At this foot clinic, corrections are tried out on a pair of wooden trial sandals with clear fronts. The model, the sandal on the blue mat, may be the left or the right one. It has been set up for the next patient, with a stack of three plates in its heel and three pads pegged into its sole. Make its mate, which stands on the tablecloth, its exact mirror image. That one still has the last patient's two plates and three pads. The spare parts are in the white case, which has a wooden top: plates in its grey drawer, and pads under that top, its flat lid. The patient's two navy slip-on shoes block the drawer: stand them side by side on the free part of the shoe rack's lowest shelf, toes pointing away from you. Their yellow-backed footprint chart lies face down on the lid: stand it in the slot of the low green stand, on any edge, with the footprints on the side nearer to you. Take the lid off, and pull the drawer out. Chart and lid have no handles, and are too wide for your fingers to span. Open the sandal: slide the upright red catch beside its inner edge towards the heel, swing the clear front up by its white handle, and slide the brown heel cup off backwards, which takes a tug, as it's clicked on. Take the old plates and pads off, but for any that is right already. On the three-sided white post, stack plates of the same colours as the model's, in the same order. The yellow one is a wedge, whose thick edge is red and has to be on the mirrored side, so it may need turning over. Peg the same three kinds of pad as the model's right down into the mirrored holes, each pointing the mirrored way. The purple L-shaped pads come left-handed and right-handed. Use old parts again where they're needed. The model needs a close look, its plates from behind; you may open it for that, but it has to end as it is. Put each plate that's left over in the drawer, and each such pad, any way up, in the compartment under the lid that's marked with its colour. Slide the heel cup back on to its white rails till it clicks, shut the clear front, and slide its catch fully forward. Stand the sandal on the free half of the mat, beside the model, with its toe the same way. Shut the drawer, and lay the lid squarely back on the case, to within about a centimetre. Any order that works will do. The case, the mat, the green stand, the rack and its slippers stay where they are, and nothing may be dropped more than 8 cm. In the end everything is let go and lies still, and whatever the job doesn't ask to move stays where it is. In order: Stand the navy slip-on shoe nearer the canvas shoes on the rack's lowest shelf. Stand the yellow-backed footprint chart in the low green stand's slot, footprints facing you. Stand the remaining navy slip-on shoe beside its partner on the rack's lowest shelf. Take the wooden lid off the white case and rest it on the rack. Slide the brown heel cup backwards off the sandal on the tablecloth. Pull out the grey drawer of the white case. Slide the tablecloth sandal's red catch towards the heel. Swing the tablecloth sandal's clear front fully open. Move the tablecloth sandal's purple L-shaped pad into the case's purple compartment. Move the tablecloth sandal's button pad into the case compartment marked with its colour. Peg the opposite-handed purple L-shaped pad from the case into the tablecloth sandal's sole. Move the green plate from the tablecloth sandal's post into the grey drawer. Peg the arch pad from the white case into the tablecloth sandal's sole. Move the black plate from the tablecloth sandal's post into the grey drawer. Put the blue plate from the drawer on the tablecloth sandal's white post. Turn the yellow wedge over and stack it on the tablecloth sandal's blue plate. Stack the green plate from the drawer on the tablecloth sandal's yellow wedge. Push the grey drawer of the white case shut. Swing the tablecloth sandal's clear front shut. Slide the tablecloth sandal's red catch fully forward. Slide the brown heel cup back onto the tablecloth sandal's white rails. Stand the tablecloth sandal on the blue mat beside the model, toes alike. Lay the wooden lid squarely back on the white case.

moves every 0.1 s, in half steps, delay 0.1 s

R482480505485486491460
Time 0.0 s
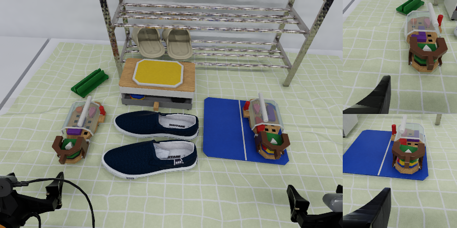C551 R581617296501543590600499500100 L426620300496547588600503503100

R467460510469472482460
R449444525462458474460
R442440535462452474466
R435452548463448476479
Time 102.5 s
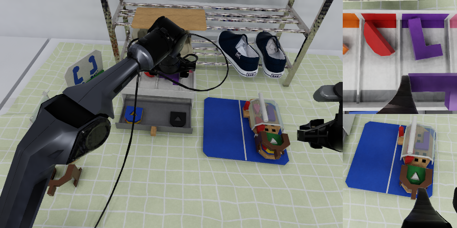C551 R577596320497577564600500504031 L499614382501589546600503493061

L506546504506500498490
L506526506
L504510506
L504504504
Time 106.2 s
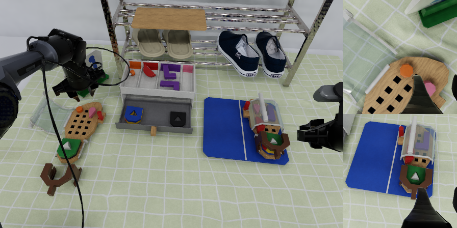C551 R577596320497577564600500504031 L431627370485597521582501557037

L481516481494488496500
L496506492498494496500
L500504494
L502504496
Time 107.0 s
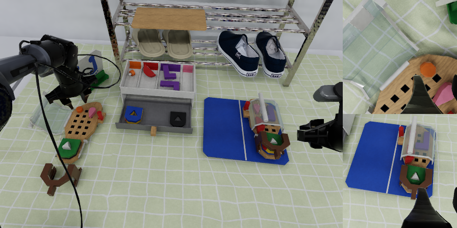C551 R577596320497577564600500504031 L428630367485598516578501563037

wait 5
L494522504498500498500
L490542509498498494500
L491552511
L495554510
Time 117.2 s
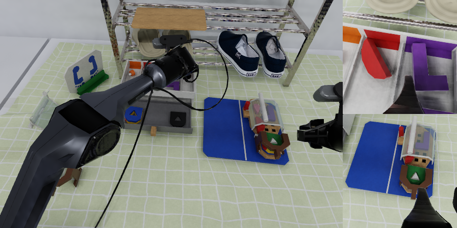C551 R577596320497577564600500504031 L500621392492574566599502511055

L500514506
hold
hold
hold
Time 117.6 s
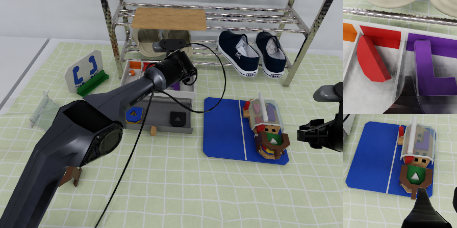C551 R577596320497577564600501504031 L500624393492575566599502510055

L500500500502498498460
L500500500502498498460
L498500500500498500460
L498502498500500500461
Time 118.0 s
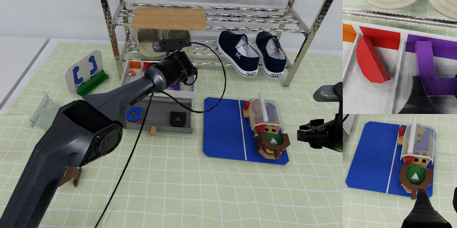C551 R577596320497577564600501504031 L500623394492574567599501511040

L498502498500500500461
L498502498500500500461
L498480498502500498490
L498458498506500496490
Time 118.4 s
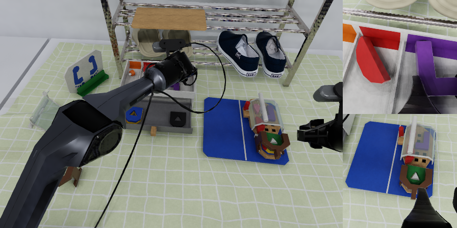C551 R577596320497577564600501504031 L500624393492574567599501511040

L492424498510500493490
L488396499513500489490
L441408487508506496490
L396430476500510502490
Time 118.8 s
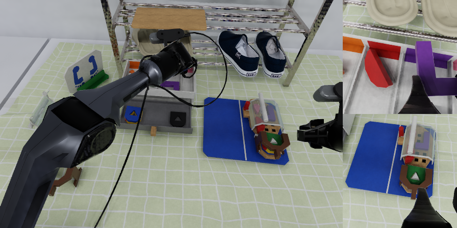C551 R577596320497577564600501504031 L499613393495571570599497510040

L365462460494512506490
L357478450492512506490
L357492446496508508490
L359500448502506508490
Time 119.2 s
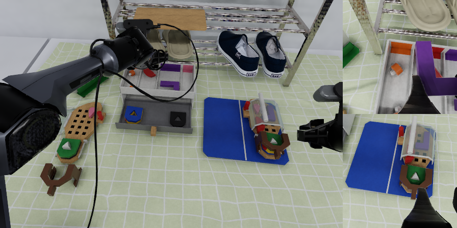C551 R577596320497577564600501504031 L476606386495573568600501506040

L359512456509502510490
L356518464513502511490
L360530466515504511490
L366542464513506509490
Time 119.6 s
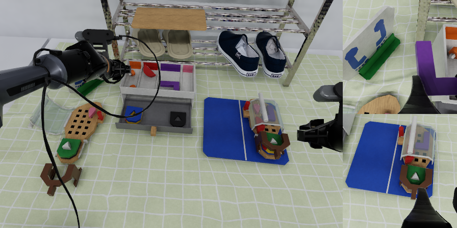C551 R577596320497577564600501504031 L450609378491571570600507505040

L393560452504512504490
L416574439498516500490
L447586421487520491490
L468596406479520485490
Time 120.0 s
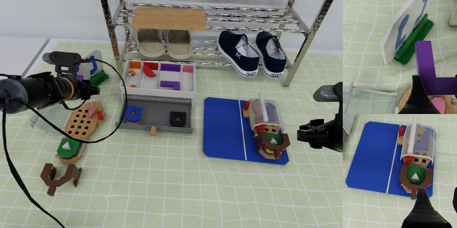C551 R577596320497577564600501504031 L431621368493571570600510500040

L490574428483516487490
L504548458489510489490
L505526486498506494490
L506520498
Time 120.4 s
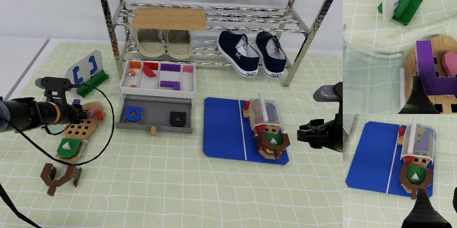C551 R577596320497577564600501504031 L428632357504577564600503491040

L498520502
L496522502500496500490
L496516500
L498510500
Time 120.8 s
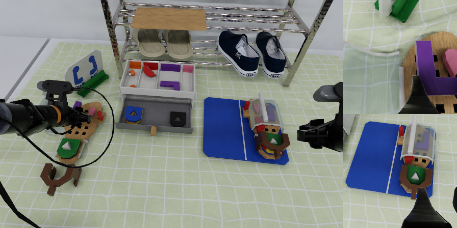C551 R577596320497577564600501504031 L428634357504577564599503490040

L502506500
L504506498
L502506498
L502506498
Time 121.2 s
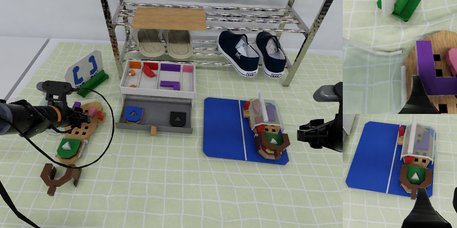C551 R577596320497577564600501504031 L427635357503577564600503491040

L502506500
L502504500
hold
hold
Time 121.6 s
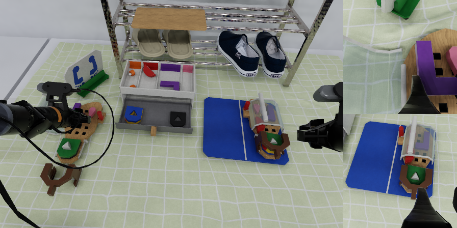C551 R577596320497577564600501504031 L427636357503577564600503491040

hold
L502502498502504498490
L502506496502506496490
L500508498500506498490
L498508498
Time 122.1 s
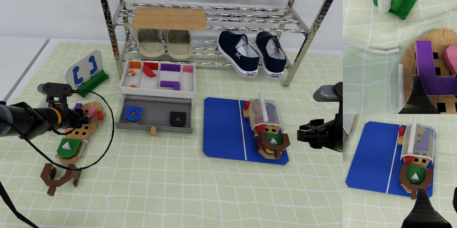C551 R577596320497577564600501504031 L428636357506576564599501489040

L498508500
L498506500
L496506500
L496506500
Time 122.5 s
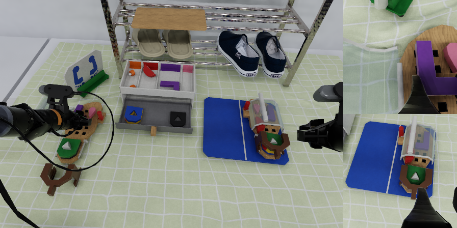C551 R577596320497577564600501504031 L428637356507577564599501488040

L496504500
L496502500
L496502500
L496502498
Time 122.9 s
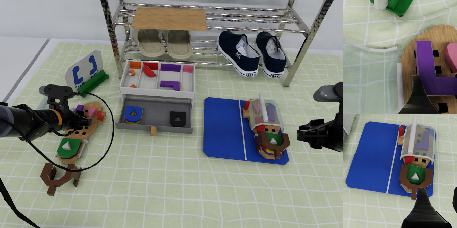C551 R577596320497577564600501504031 L428638357507576564599501488040

L496502498
hold
L498506500
L500510500
L500510500
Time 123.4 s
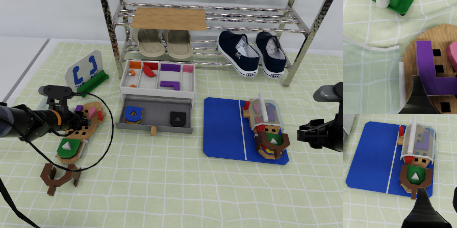C551 R577596320497577564600501504031 L428638357506577564599501488040

L502510500
L502506500
L502504500
hold
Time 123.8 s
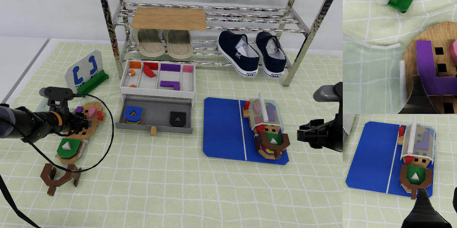C551 R577596320497577564600501504031 L427640357506577564599501488040

hold
hold
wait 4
L502502500500500500514
L502502500502500500511
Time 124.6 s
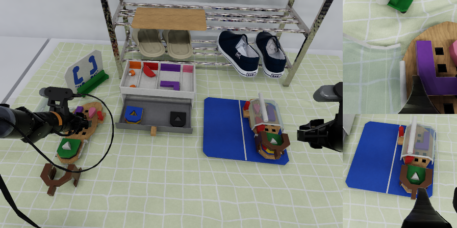C551 R577596320497577564600501504031 L427640357506577564599501488040

L502502500500500500509
L500498500
hold
hold
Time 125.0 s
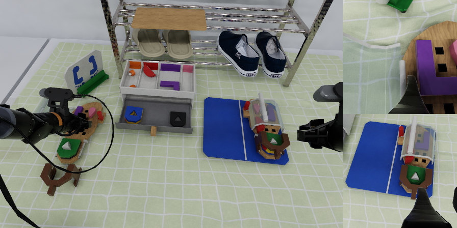C551 R577596320497577564600501504031 L427640357507576564599501488049

L500488500
L502478498500500498500
L494456492498496508500
L483432489501494518500
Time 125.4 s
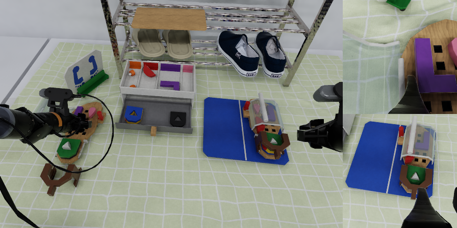C551 R577596320497577564600501504031 L428639356507577563599500489049

L480424467498492528500
L481424449492490531500
L482450425475490525518
L482478405459490516518
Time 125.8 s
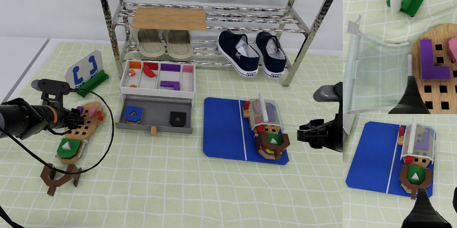C551 R577596320497577564600501504031 L425629350492579561599515493054

L492502398446492499509
L502510402441494485500
L521504419446502473500
L534496432456506466500
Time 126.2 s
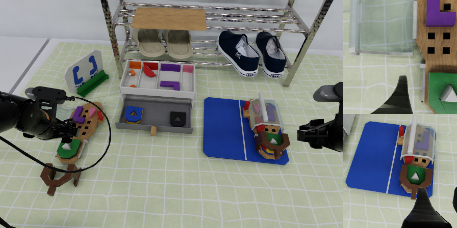C551 R577596320497577564600501504031 L424629334490594533599513493067

L530490462475506475500
L519488485489506487500
L506488500
L500490504
